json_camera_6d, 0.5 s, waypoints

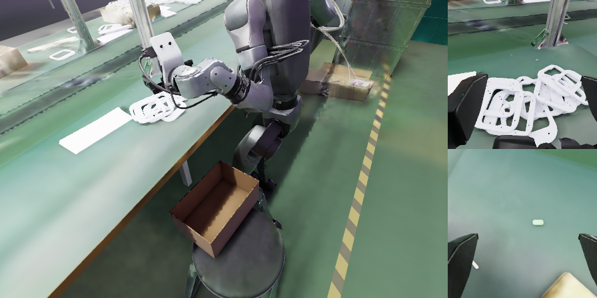R 144 -553 892, -76 39 51, 12 -70 71, 82. L -159 -197 579, -55 -39 74, 81 -48 35, 82. Camera 424, -4 -68 -73
{"right": {"position": [0.144, -0.553, 0.892], "rotation": [-0.635, -0.601, -0.486, 0.118, -0.697, 0.708], "gripper": 0.082}, "left": {"position": [-0.159, -0.197, 0.579], "rotation": [-0.219, -0.789, -0.573, 0.808, -0.476, 0.347], "gripper": 0.082}}

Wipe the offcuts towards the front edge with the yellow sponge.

{"right": {"position": [0.205, -0.555, 0.972], "rotation": [-0.784, -0.099, -0.612, -0.401, -0.672, 0.622], "gripper": 0.082}, "left": {"position": [-0.159, -0.197, 0.579], "rotation": [-0.219, -0.790, -0.573, 0.808, -0.476, 0.347], "gripper": 0.082}}
